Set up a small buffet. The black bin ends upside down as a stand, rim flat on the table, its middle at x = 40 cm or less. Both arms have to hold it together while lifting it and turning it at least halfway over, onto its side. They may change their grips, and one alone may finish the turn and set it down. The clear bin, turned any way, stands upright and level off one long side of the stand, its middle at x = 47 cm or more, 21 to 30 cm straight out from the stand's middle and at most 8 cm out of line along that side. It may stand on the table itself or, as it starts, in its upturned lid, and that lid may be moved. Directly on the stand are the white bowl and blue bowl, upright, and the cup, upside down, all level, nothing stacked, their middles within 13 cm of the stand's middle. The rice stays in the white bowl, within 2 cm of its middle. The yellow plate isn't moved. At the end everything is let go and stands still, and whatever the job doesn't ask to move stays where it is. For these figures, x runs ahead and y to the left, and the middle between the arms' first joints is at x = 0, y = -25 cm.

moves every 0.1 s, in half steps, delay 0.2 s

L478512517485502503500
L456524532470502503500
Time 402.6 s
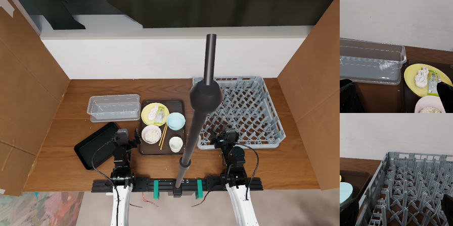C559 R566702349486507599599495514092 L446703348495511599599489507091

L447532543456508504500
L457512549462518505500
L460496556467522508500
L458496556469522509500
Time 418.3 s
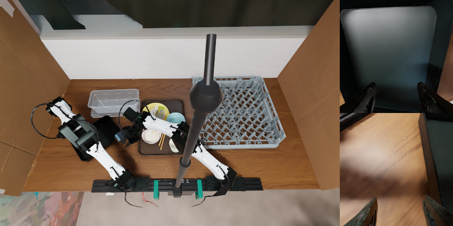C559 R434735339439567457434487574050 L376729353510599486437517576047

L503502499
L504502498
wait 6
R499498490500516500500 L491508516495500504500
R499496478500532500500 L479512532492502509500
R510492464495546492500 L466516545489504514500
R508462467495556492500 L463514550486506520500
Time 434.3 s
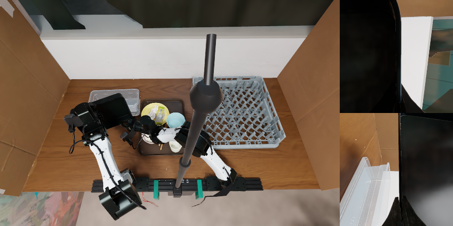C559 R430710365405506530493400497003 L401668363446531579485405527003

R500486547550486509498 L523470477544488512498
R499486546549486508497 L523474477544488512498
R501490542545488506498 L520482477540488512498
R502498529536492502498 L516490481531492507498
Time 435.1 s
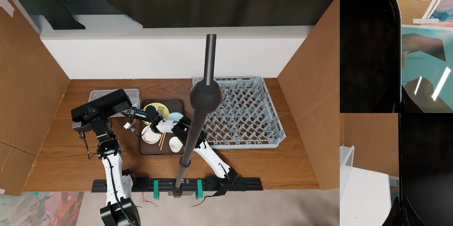C559 R429701379404480518511410458003 L408660357437488577501401486003

R501508510517498499498 L506496494512498503498
R503508511517498499498 L506496497511498502498
R504508514517498499498 L508494498512498503498
R503506518519498500498 L509494501514498504498
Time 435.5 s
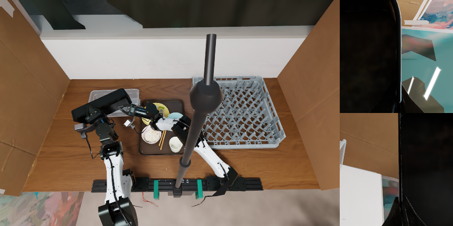C559 R429699381404476514514414452003 L409659356436481574504402478003

R504510516517500499498 L508498502512498503498
R503516511512500495498 L505502503506500501498
R503518506510500494498
R502516504510500494498
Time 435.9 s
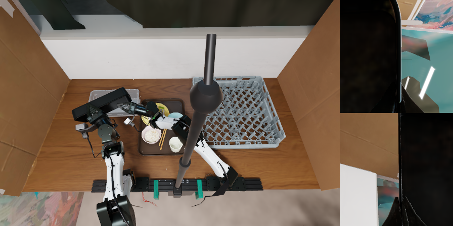C559 R429698384405473512517417447003 L410658356436475573507404474003

R502516504509500496498
R502518504509500496498
R502518504509502493498
R504518505509502493498
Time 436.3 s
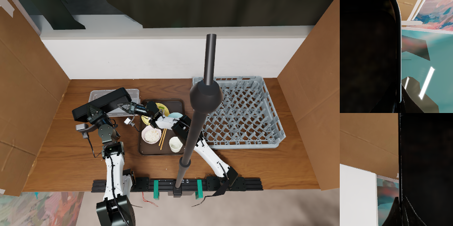C559 R428698384405473512517417447003 L410658356436475572507404473003

R504516505508502495498
R504516505508502495498
R504516505508502495498
R504518505508502495498
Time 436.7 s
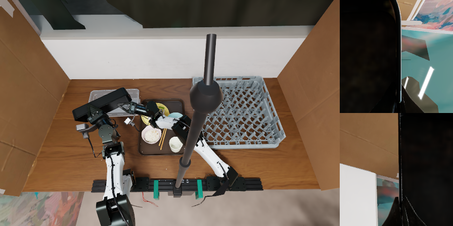C559 R429698384405473512517417447003 L410658356436475572507404473003

R504516505508502495498
R504516505508502495498
R504518505508502495498
R504516505508502495498
R504516505508502495498
R504518505508502495498
R504518505508502495498
R504516505508502495498
R504518505508502495498
R504518505508502495498
R504518505508502495498
R504518505506502494498
R504518505508502495498
R502516504508502495498
R502516504506502494498 L501500498503500499540
R502516504506500494498 L503500499503500499540
R503514502506500494498 L503508502496500500540
R504502500 L502518504491498499540
R504498500 L505520503478502494540
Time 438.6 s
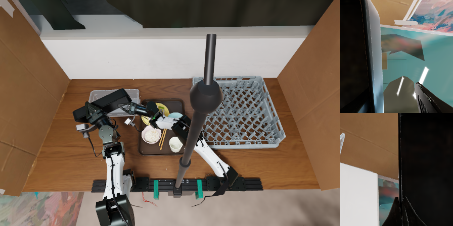C559 R428700384404475512515417446003 L411656356436471572506406468045

R505488499 L503524502463504485522
R506482501 L504508498460506481506
R505482503 L508484495467508481500
R507482504 L510486499467510478500
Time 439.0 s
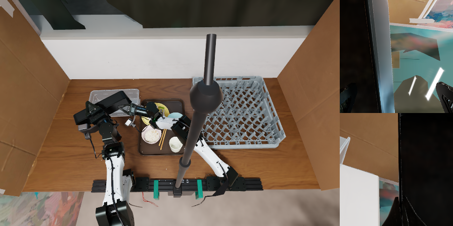C559 R428702384403476510514418444003 L412662357437488576498401484090

R507482504 L509496501464512479500
R507482504 L509498501464512479500
R507482504 L508504502462512478500
R507482504 L507510504459512476500
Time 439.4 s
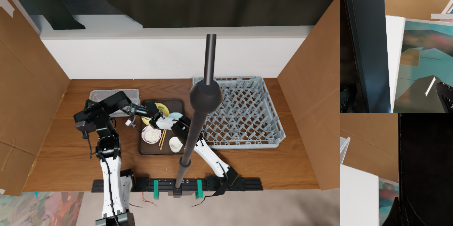C559 R428702383403476510514418444003 L415660356442512580485401504090

R507482504 L505510503459512476500
R505482503 L505510503459512476500
R505480503 L507510504460512477500
R505478503 L507514504458512477500
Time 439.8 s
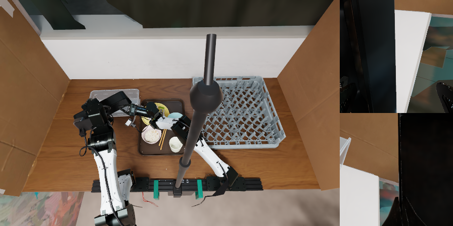C559 R428703383403477510514418444003 L417661356451539578472408528090

R505480503 L507518504458512477500
R505478503 L505516503458512477500
R505480503 L505518503458514477500
R505478503 L504518505458514477500
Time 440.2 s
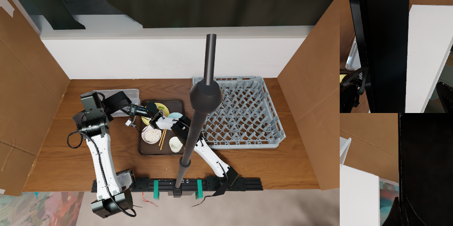C559 R428703383403477510514418444003 L419663357463563568461423550090

R505480503 L504520505459516478500
R505480503 L502518504465514481500
R505478503 L502518501467514485500
R505478503 L499514497474512489500
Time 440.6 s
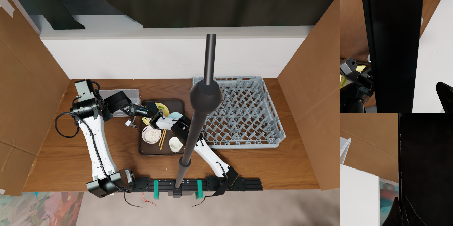C559 R428703383403477510514418444003 L420665359477581554454442567090

R505478503 L496512495481508493500
R505480503 L494512490486506496500
R505478503 L494512487488504500500
R505478503 L492512486490504501500
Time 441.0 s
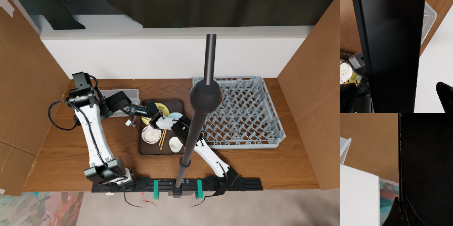C559 R428703383403477510514418444003 L421665361485587547453452574090

R505478503 L492512486490504501500
R505478503 L492512486488504500500
R505478503 L490512485490502501500
R505478503 L490512485490502501500
R505476503 L490514485488502500500
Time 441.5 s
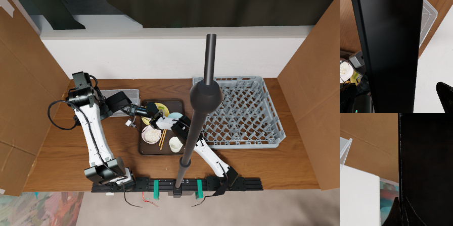C559 R428703383403477510514418445003 L422665361486587547454452575090

R504476505 L490514485488502500500
R505476503 L489514487490502501500
R505476503 L489514487489502503500
R504476505 L490514485489502503500
R505476503 L490514485489502503500
R505474503 L490514485488502500500
R504474505 L492514486488502500500
R504474505 L492514486490502501500
R505474503 L489514487489502503500
R505474503 L490514485489502503500
R504474505 L490514485487502502500
R504474505 L490514485488502500500
R504474505 L491514488490502501500
R505474503 L491514488490502501500
R505474503 L490514485489502503500
R505476503 L490514485489502503500
R503476502 L490514485489502503500
R503476502 L491520488488502500500
R503476502 L490526489490502501500
R503476502 L491530492490502501500
R503476502 L492534493488502500500
R503476502 L493532491490502501500
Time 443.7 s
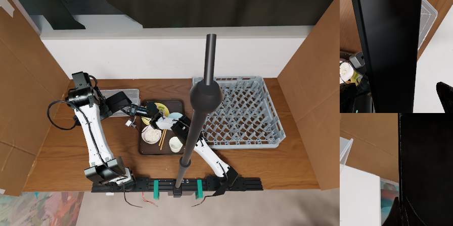C559 R428704383403477510513418445003 L421666361486587546454453575090

R503476502 L492530493491502499500
R503478502 L494526490491502499500
R502480501 L495518488493502500500
R500490500 L494518487493500500500
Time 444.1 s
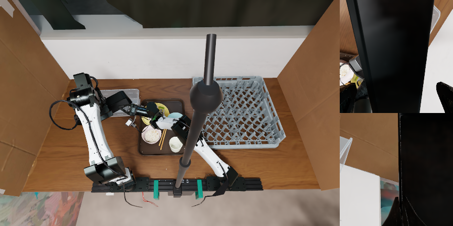C559 R429703384403477511514418445003 L421668362486588546454453576090

L494516487493500500500
L494514487492500502500
L494514487493500500500
L495514488493500500500
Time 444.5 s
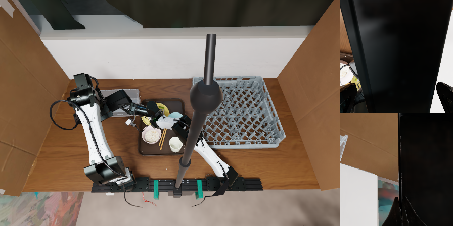C559 R429701384404476511514418444003 L421669362486588545454454576090

L495514488493500500500
L496514486493500500500
L496512486493500500500
L496514486493502500500
L495512488493502500500
L496514486493500500500
L495512488493500500500
L495514488493500500500
L495512488493500500500
L495512488493500500500
L495512488493500500500
L495514488493500500500
L495512488493500500500
L495512488493500500500
L495512488493500500500
L495512488493500500500
L495512488493500500500
L497512489495502501500
L497510494
L499504495
L498500496
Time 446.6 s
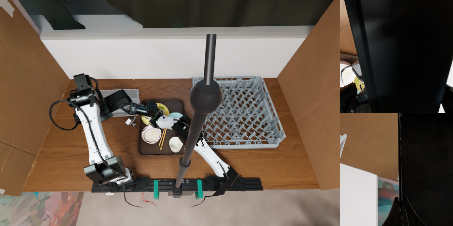C559 R429700384404476510515418444003 L421670361487589544455455577090

L498498496500500500460
L498498496500498500460
L499500497500498500460
L505500496498500499460
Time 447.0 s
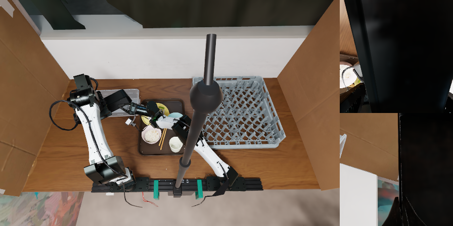C559 R429700384404476510515419444003 L420671361486589543455455577061

R501502505 L505502496498502499460
R501502505 L506502497498502499460
R500502504 L506502497498502499460
R500502504 L508502495
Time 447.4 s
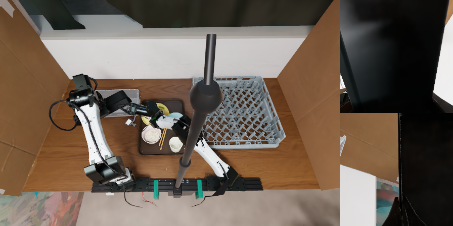C559 R429700383403476509515419443003 L419670361485589544454455576044

R500502504 L508502495
R501502505 L508502495
R500502504 L508502495
R500502504 L508502495
R500502504 L505500496
R501502505 L505502496
R500502504 L505500496
R501502505 L505502496
R501502505 L503500495
R501502505 L503500495
R501502505 L503500495
R500502504 L505502496
R500502504 L505500496
R501502505 L505500496
R500502504 L503500495
R500502504 L503500495
R500502504 L503500495
R501502505 L505500496
R501502505 L505502496
R500502504 L503500495
R500502504 L503500495
R501502505 L505500496
R501502505 L505500496
R500502504 L502500497
R501502505497504501540 L503502495
R501502505497504501540 L503502495
R501504503500502500538 L503502495
R499506497503500499515 L503502495
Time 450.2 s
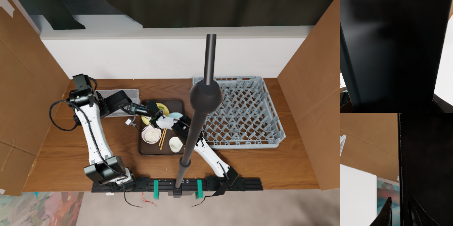C559 R429700384404475511515418444030 L420670361485589544453455576044

R499506495504498498507 L502502497496506502490
R499508495 L502500497498506503490
R497508494 L500500496498506503490
R497508494 L500502496498506503490
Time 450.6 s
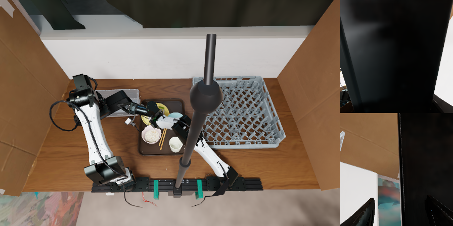C559 R429699385404474512515418445056 L420670361486589544452455575043

R524506491505498496500 L488492497498506503490
R548504489505498496500 L477486500498506503490
R568506487502496478500 L466476503498506503490
R581496492499496462500 L455466513501506505490
R587478494498496460500 L463470515505504508490
R586470484502492462500 L477478515506504506490
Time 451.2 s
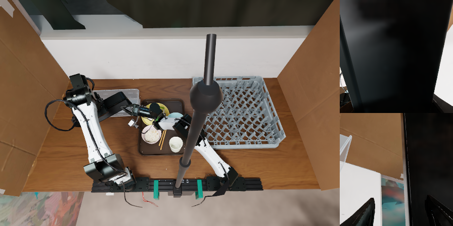C559 R435702383403481514510415449056 L418670359488591541452459578043

R578480479493490465500 L482504503511506509490
R573490478484490468500 L477524496516510512490
R569492473478492471500 L478538487518512513490
R564494466473490475500 L485532482522514513490
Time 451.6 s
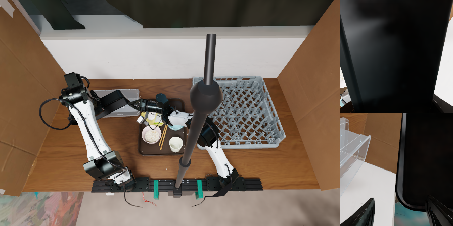C559 R447697385402502517491409459056 L415670360488589543455456578043

R554504455469492482500 L489526487525516513490
R549512452466496487500 L493528489526518511490
R547524449460502488500 L491528492526518511490
R546528450457506491500 L492530493527518509490
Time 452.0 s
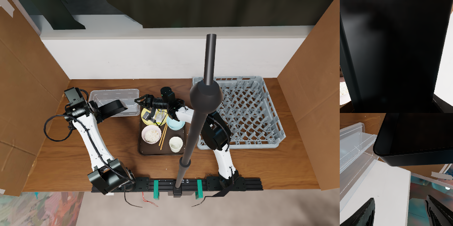C559 R457693384403517520478406474056 L412680356485585550462448577043

R545528452457512493500 L492528493527520509490
R542532453456516495500 L494526494527520509490
R538536451456518495500 L496526495528522512490
R536540447454520496500 L496524495528522512490
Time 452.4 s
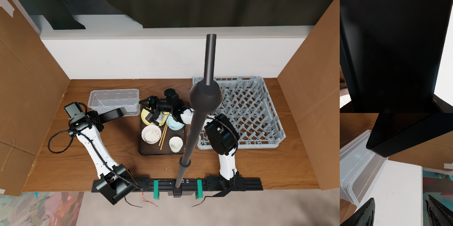C559 R464693380406523525475403495056 L409689353485579559469439573043

R533542445455522497500 L496524495528522512490
R528542440455522497500 L495524497529522510490
R528544440455522497500 L497524498529522510490
R530546441455524497500 L498522496531522511490
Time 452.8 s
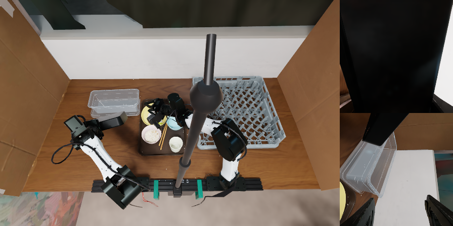C559 R470695377411529536477404518056 L407698350486572568477431569043

R530548441456526500500 L499520497530524513490
R528548440456526500500 L499520497530524513490
R530552441456528500500 L498520499530524513490
R530550441456528500500 L498520499530524513490
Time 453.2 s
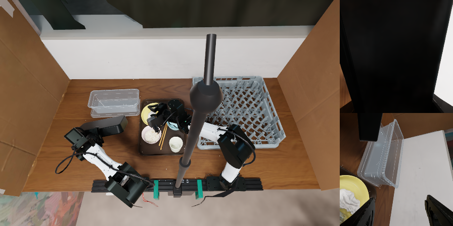C559 R475697371418535545483410540056 L405707347488564576485424563043

R532552442457530498500 L500522500525522508490
R532552442459530499500 L503524502524522507490
R531552444459530499500 L504520505522520506490
R533552445458530501500 L504518505520518505490
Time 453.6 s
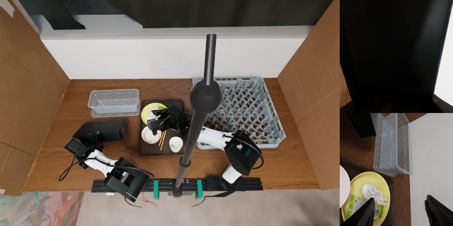C559 R479700365427543553495419559056 L404714345490556582494417556043

R533552445458530501500 L503516506517514503490
R534552443458532501500 L501514505514512504490
R532552442458532501500 L500512507512510503490
R531550444460532502500 L500512507512508503490
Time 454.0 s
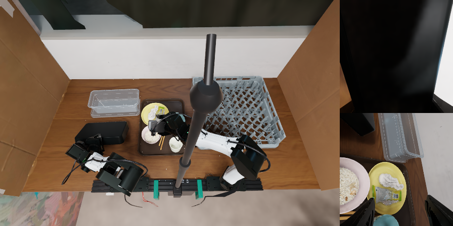C559 R484703360438552558510431572056 L404721344493552585498414552043

R532548447460532502500 L502512508511506502490
R530542446460532504500 L503512506510506499490
R527536446459532506500 L500508507510506499490
R522528448461532507500 L500510507508504498490
